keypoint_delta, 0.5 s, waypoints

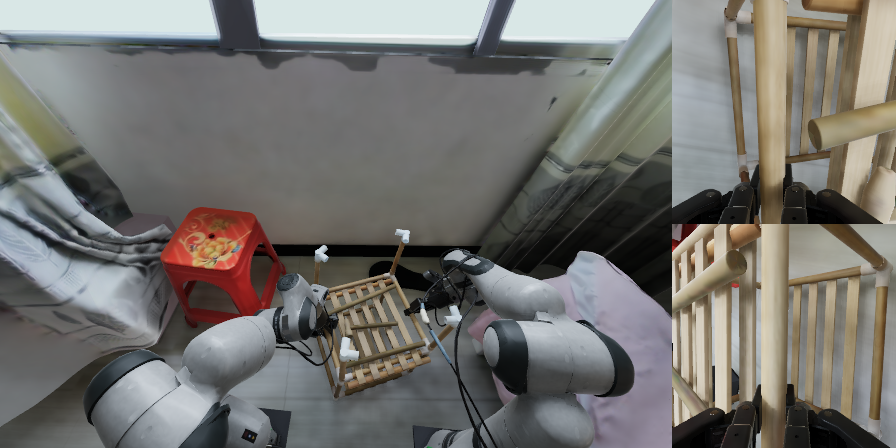R 310 1023 454, -71 70 -13, 67 71 21, 21. L -3 1022 368, 33 94 -7, 90 -29 31, 20. Camera 1337, 2 75 66, 100 -3 0

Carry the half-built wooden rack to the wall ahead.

R413496613509514527482484515 L405496670481506482516494499
